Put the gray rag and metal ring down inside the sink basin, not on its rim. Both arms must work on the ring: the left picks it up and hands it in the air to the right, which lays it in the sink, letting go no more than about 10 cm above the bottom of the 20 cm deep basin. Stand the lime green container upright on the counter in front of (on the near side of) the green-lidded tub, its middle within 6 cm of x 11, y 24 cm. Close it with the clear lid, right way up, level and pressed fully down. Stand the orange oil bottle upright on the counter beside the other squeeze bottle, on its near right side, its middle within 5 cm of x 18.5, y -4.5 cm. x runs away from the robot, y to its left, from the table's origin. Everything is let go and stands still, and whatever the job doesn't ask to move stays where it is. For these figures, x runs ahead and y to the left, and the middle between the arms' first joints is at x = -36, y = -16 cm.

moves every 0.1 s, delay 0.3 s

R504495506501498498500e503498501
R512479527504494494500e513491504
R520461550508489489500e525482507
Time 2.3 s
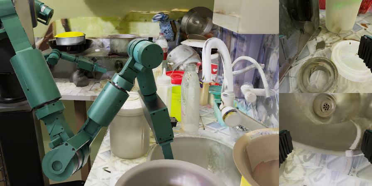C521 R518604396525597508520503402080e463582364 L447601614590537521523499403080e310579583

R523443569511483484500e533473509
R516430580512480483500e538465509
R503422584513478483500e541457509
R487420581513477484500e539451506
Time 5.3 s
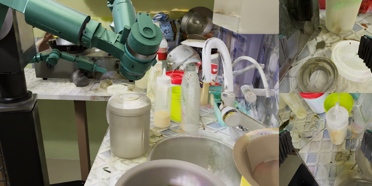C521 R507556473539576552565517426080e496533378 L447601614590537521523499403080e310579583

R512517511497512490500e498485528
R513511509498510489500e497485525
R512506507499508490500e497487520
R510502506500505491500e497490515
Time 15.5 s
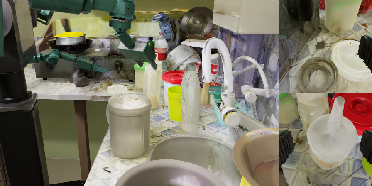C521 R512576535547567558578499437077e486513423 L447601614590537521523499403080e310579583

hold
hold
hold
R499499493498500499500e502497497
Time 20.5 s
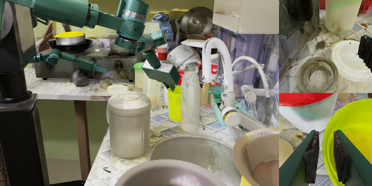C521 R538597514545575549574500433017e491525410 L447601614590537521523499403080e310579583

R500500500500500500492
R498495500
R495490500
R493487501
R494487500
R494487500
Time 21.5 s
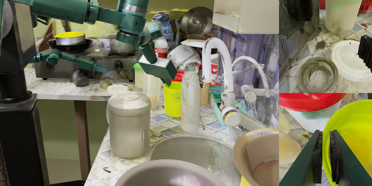C521 R534592515544575549574500433009e492522409 L447601614590537521523499403080e310579583

hold
hold
hold
hold
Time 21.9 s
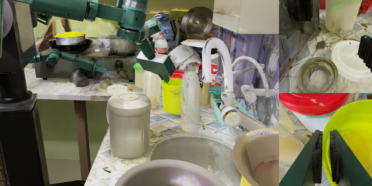C521 R532588515544575549574500433009e493519409 L447601614590537521523499403080e310579583

R491502501498498500492e499501502
R466509500493492500492e498503505
R436515496488485500492e497506506
R415516491484480500492e495509508
R408515482482476499492e494511510
R414511474483475498492e494511509
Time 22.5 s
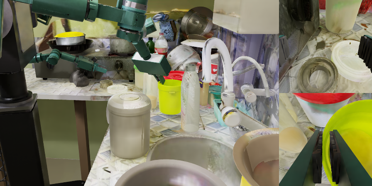C521 R522590514541578547579495439009e492520410 L447601614590537521523499403080e310579583

R425506470485477497492e494510508
R444502473489482496492e495508507
R468501482493488497492e497505504
R489500493497495499492e499502502
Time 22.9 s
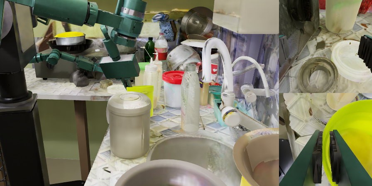C521 R485595506527589538595483473009e490524413 L447601614590537521523499403080e310579583

R498500499
hold
hold
hold
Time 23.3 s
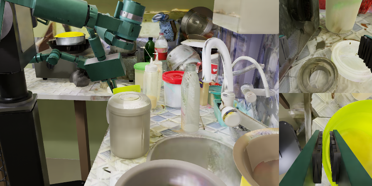C521 R473596501524591534597478489009e489526415 L447601614590537521523499403080e310579583

R499500504e499501501
R497500513502499502492e497502505
R494501526503497504492e495502509
R494501538504496506492e491503514
R492499548507496507492e488505518
R492498553508496508492e486505520
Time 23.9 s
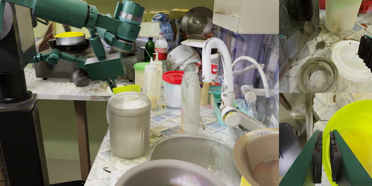C521 R472596505522591535597480490009e488526417 L447601614590537521523499403080e310579583

R494497556509496508492e484505522
R497496556510497506492e483505522
R500496555511498506492e481505522
R503496551511499505492e481504521
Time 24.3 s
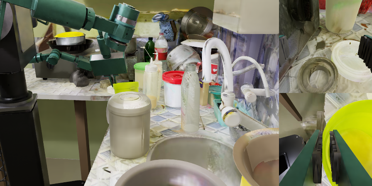C521 R471596525511588545599491495009e483528424 L447601614590537521523499403080e310579583

R506497544510501503492e482503519
R507497537509501502492e483503517
R507499529507501502492e485503514
R506500520505501501492e489501510
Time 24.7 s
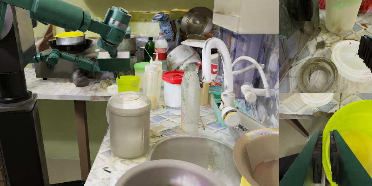C521 R473595547504581559600498496009e476530433 L447601614590537521523499403080e310579583

R504500511503501500492e494501506
R501499504e497500502
hold
hold
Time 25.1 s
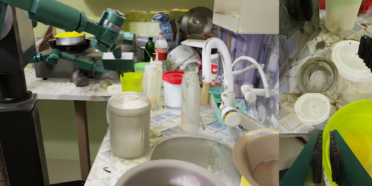C521 R476595557504576565600500494009e471531438 L447601614590537521523499403080e310579583

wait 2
R500502501
R500503501
R499504500
R499503500
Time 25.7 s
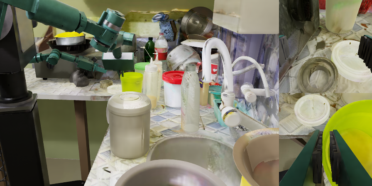C521 R477595558504575566600499494009e470531438 L447601614590537521523499403080e310579583

R500503500
R500503500
R500503500
R499502500
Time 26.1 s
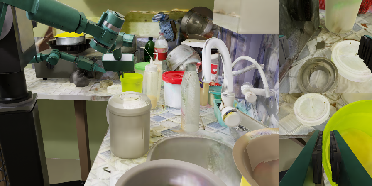C521 R477596558504575566600500494009e470532438 L447601614590537521523499403080e310579583

R499502500
R500502500
R500503500
R500503500
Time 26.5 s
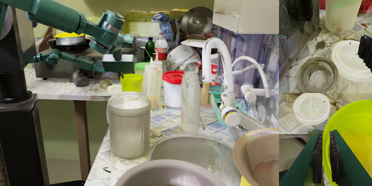C521 R476597558504575566600500494009e469532438 L447601614590537521523499403080e310579583

R500503500
R500502500
R499502500
R500502500
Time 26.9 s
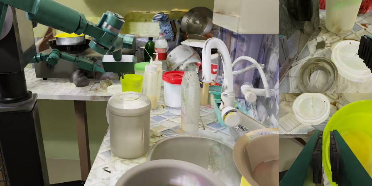C521 R477597558504575566600499494009e469533439 L447601614590537521523499403080e310579583

hold
hold
hold
hold
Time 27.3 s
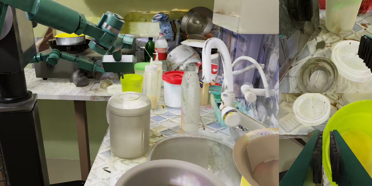C521 R476597559504574567600499495009e469533439 L447601614590537521523499403080e310579583

R499501500500501501540
R500500500500500500540
R500500500500500500540
R500500500500500500540
R500494498500500500540
R499488496500500500531
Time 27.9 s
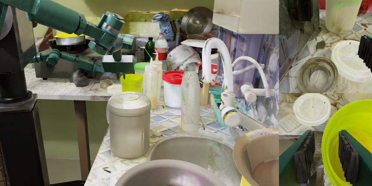C521 R476598559504574567600499494033e469533439 L447601614590537521523499403080e310579583

R499487495500500500519
R500487495500500500508
R500487496
R500486495
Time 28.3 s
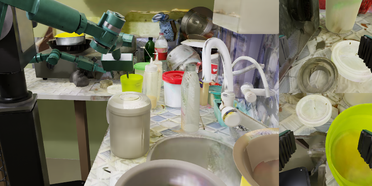C521 R475595558504574567600500495076e470532438 L447601614590537521523499403080e310579583

R501491497
R499493496
R495491493
R496489492
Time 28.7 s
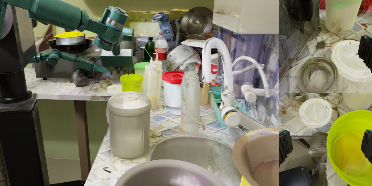C521 R475589556503574567600500495080e474529435 L447601614590537521523499403080e310579583

R497490492
R496489492
R495489492
R498493494
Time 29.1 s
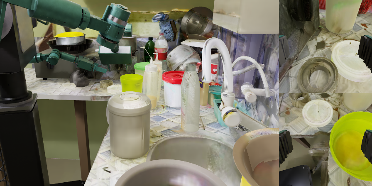C521 R473585554503574567600500495080e476527433 L447601614590537521523499403080e310579583

R498494494
R496492493e504500496
R495490492
R496490492
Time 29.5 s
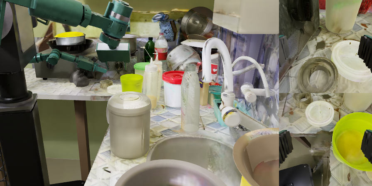C521 R471582551503574567600500495080e479525431 L447601614590537521523499403080e310579583

R496490492
R495489492
R497493494
R500498498
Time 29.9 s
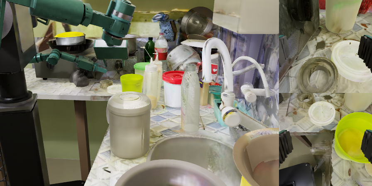C521 R469577548503574567600500495080e481524429 L447601614590537521523499403080e310579583

hold
hold
hold
R511508493497505502500e501500498
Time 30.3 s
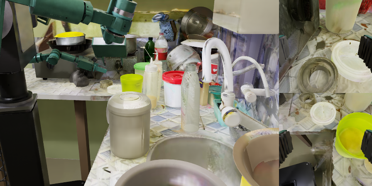C521 R468575546503574567600500495080e482523427 L447601614590537521523499403080e310579583

R540531471489516508500e506504491
R572556440480530515500e512509481
R585571409474542520500e515512473
R581574384470549522500e516513469
R565566373470550522500e515513467
R542550380473545519500e512512469
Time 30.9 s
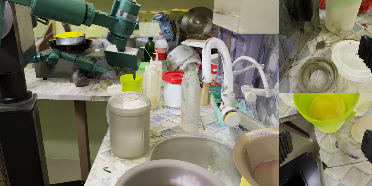C521 R484588533509584553595509470080e485524423 L447601614590537521523499403080e310579583

R523534401479536515500e509510473
R510517439487522509500e506505483
R504506477495508504500e502502494
R500501497
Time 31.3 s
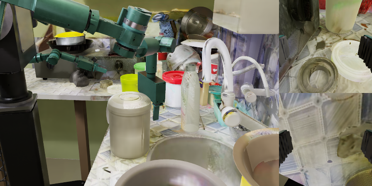C521 R513617476498600504540504408080e491530409 L447601614590537521523499403080e310579583

hold
hold
hold
R499503499
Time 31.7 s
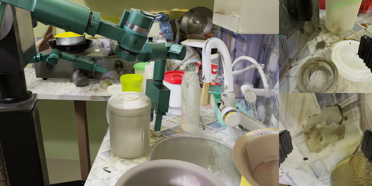C521 R514620465492600497527499404080e492531405 L447601614590537521523499403080e310579583

R497505499
R496505499
R497505499
R498504499
R498504499
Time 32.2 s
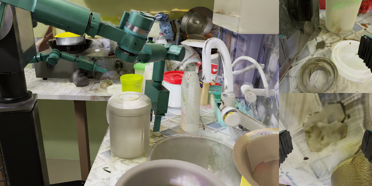C521 R513621465492600497528499404080e492532405 L447601614590537521523499403080e310579583

R498504499
R498503499
R498503499
R498503499
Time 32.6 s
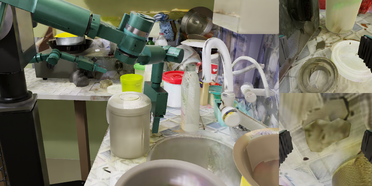C521 R512623465492600497528500404080e491533405 L447601614590537521523499403080e310579583

R499502500
R499502500
R498502499
R499502499
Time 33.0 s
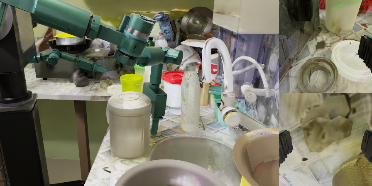C521 R511624465492600497528500404080e491534404 L447601614590537521523499403080e310579583

R499502499
R499502500
R499502500
R499502500
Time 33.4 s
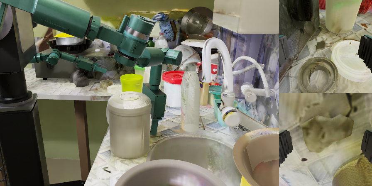C521 R510625465492600497528500404080e491534404 L447601614590537521523499403080e310579583

R499502499
R499502499
R499502500
hold
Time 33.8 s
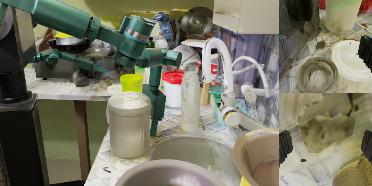C521 R510625465492600497528500404080e491535404 L447601614590537521523499403080e310579583

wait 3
R500501500500501500500
R501502500
R501502500500502500500
R501502500
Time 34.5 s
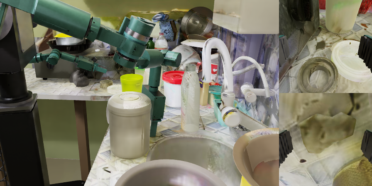C521 R509626465492600497528500404080e491535404 L447601614590537521523499403080e310579583

R501502500500502500500
R501502500
hold
R500502500
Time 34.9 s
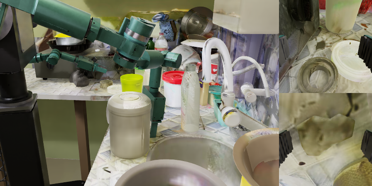C521 R510627464492600497525499403080e491535404 L447601614590537521523499403080e310579583

R500502500
R500502500
R500502500
hold
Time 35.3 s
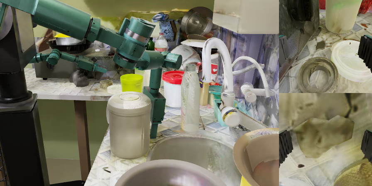C521 R510628464492600497524499403080e491536404 L447601614590537521523499403080e310579583

hold
hold
hold
R500500501500501500495
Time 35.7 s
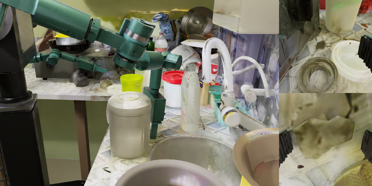C521 R510628464492600497524499403080e491536404 L447601614590537521523499403080e310579583

R500500501500501500495
R500500500500501500495
R501500500500500500495
R501500500500500500495
R500500500500500500495
R500500500500500500495
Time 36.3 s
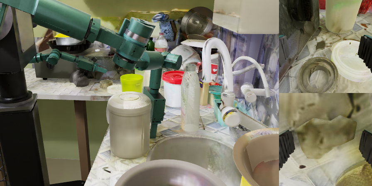C521 R510628465491600498523500403075e491536404 L447601614590537521523499403080e310579583

R500500500500500500495
R500500500500500500495
R500500500500500500495
R500500500500500500495
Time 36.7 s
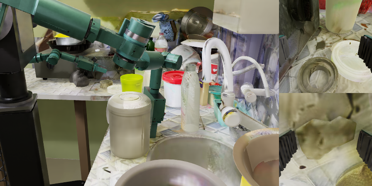C521 R510628465492600498523500403069e491536404 L447601614590537521523499403080e310579583

R500500500500500500495
R502495500500500500508
R504489501
R505486501
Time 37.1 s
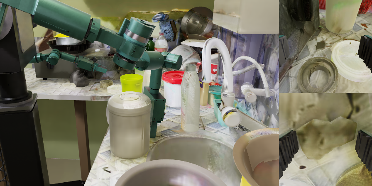C521 R510628465492600498523500403067e491536404 L447601614590537521523499403080e310579583

R505486502
R503490501
R505491502
R507490502
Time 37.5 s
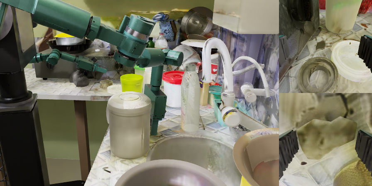C521 R512625464492600497523499403066e491534404 L447601614590537521523499403080e310579583

R508489503
R507490502
R503494501
hold
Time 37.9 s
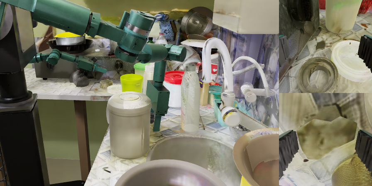C521 R514620465492600497523499403066e492531405 L447601614590537521523499403080e310579583

hold
hold
R502496501501497499500e501498499
R505485502502487497500e504492493
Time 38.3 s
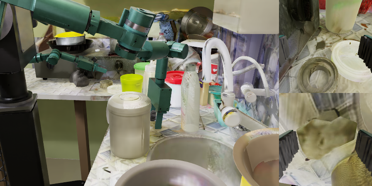C521 R516619465492600497523499403066e492530406 L447601614590537521523499403080e310579583

R508472502503476493500e508486487
R509462501504467490500e511480480
R507458497503461489500e511476476
R503457493501459488500e510474475
R499462489499461488500e508476476
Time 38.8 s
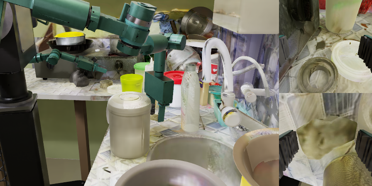C521 R517610467499600500548500412066e494526402 L447601614590537521523499403080e310579583

R496467487498466489500e506478477
R495475488497473492500e504483482
R497486492498484495500e502489490
R499495497499495498500e501496496
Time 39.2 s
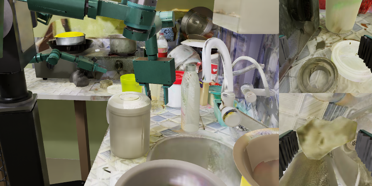C521 R517593464515599505589489455066e498516392 L447601614590537521523499403080e310579583

hold
hold
hold
hold
